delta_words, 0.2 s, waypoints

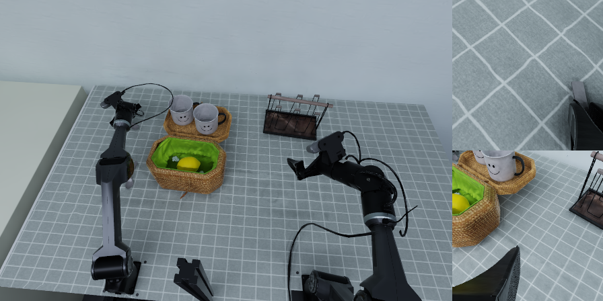R 233 640 400, -41 58 71, 87 0 50, 99. L -444 895 755, -35 79 50, 74 -9 67, 9. Camera 911, 0 84 54, 100 -1 0

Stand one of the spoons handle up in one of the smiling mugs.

R right 0 tipaway 0 open 1 L right 1 up 3 away 1 tipaway 0 close 9
